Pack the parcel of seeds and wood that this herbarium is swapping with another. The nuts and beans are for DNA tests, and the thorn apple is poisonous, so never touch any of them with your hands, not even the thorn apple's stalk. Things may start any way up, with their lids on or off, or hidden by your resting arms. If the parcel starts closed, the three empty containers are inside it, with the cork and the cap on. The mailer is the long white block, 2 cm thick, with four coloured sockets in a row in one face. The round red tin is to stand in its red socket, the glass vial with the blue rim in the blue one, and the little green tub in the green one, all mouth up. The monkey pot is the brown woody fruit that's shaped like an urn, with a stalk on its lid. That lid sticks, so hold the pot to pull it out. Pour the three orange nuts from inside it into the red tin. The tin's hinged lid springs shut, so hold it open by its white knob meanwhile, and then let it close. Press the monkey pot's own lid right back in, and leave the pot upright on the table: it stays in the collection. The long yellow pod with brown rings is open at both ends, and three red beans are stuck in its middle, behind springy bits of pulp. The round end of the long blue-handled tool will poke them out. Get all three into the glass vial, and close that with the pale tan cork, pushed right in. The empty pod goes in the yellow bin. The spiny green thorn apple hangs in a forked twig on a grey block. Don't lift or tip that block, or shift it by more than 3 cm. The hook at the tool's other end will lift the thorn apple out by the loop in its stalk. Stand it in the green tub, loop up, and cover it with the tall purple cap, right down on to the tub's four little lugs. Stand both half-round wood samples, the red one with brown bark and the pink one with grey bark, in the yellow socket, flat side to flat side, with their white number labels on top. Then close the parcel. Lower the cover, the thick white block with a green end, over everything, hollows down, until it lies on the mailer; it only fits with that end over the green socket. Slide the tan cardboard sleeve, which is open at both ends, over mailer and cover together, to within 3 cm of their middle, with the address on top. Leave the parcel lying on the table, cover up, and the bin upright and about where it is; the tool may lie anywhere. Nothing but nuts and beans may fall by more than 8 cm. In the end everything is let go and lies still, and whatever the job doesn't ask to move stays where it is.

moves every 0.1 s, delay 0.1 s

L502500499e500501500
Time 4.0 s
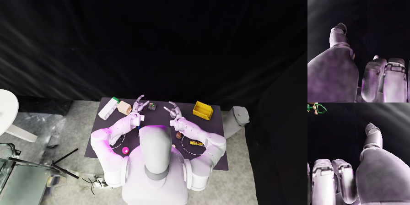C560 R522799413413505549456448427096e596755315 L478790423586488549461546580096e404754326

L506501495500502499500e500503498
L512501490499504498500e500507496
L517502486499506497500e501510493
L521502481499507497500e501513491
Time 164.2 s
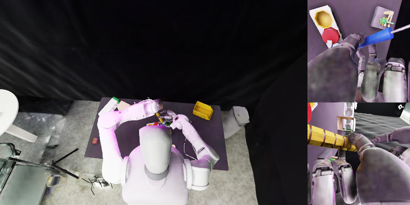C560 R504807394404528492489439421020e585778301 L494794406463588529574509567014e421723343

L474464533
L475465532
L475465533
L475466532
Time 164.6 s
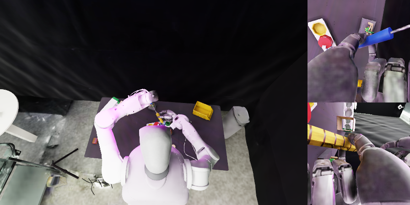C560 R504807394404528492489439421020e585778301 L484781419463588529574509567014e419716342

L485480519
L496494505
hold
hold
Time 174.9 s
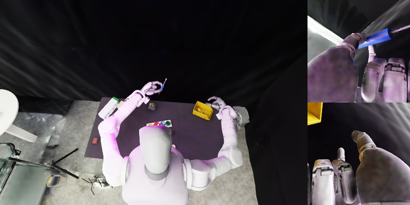C560 R607783414431562536441480422035e611752295 L508744424599493487513494599014e419743339

L477501527482487475490e506517495
L473508527481486476490e505517495
L470515527481486477490e505516494
L468522526480486478490e505516494
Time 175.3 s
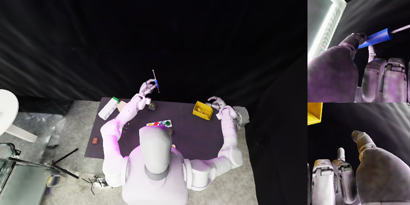C560 R607783414431562536441480422035e611752295 L497745436589457513495520598014e422750337

L467529523480486479490e504516493
L467536520480486480490e504515493
L468541517479486481490e504514493
L469544513479487482490e504514493
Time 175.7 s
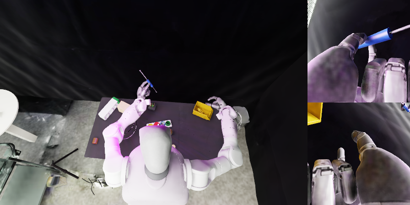C560 R607783414431562536441480422035e611752295 L481760447563441551486555582014e424757334

L471547508480488483490e504513492
L474550504480488484490e504513493
L477551501481489485490e505512493
L480550498482490486490e504511493
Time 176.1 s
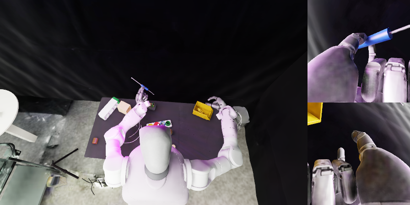C560 R607783414431562536441480422035e611752295 L471778449540446574489577563014e425762331

L482549494482490487490e503510493
L485546492483491488490e503509493
L488543490485492489490e503509494
L491540489486494490490e503508494
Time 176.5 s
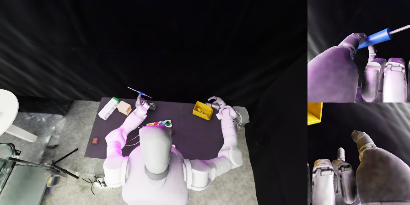C560 R607783414431562536441480422035e611752295 L463799446519461590498592540014e427766328

L493535489488495492490e502507495
L495531489489495493490e502505496
L496525490491496494490e502504496
L497519492493497495490e502504497
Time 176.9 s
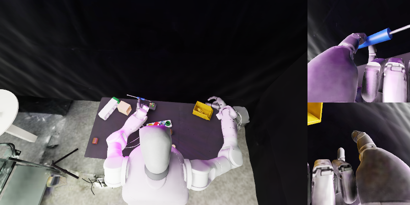C560 R607783414431562536441480422035e611752295 L461813442508476597507597523014e428769326

L499514494495497496490e502503498
L500508497497499498490e502501499
L500503499e500500500
hold
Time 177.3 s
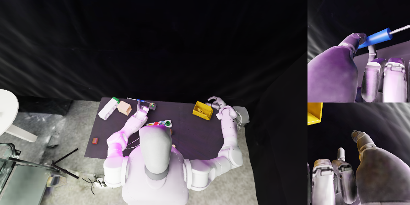C560 R607783414431562536441480422035e611752295 L460818440504482598511598517014e428770326

hold
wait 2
L504499499497501500490
L509498498494504500490
L510497497497503500490
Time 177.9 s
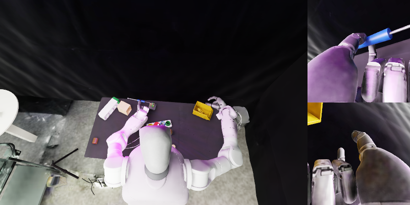C560 R607783414431562536441480422035e611752295 L462818439506486599511598514014e428770326

L509498497
L508497497
L507495497e504507494
L504493498e503507493
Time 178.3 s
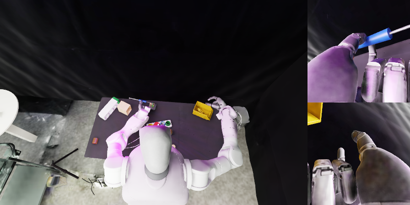C560 R607783414431562536441480422035e611752295 L465816438508487599511599512014e427770325

L502494498
L502493499
L504494499
L508496497
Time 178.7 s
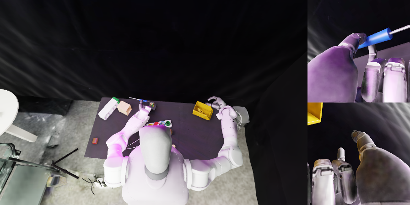C560 R607783414431562536441480422035e611752295 L466813438508487599511599512014e428772324

L510499496e509508494
L508501497e510508494
L508502497
L508500497
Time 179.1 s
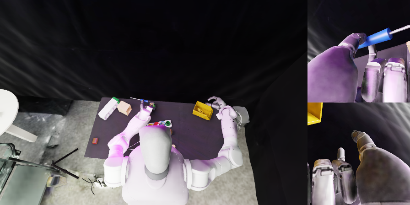C560 R607783414431562536441480422035e611752295 L470813436508487599511599512014e430774322

L508500497
L506500498
L506495498e508506494
L507490498e508508493
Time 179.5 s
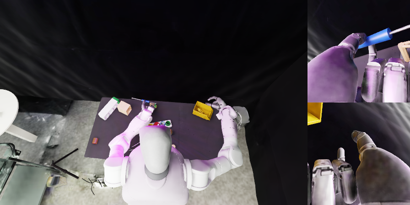C560 R607783414431562536441480422035e611752295 L472812436508487599511599512014e432774322

L507487497
L503484499
L501491500
L500498500
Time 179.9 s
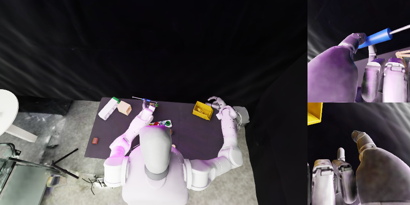C560 R607783414431562536441480422036e611752295 L475807435508487599511599512014e433776320

hold
hold
hold
hold
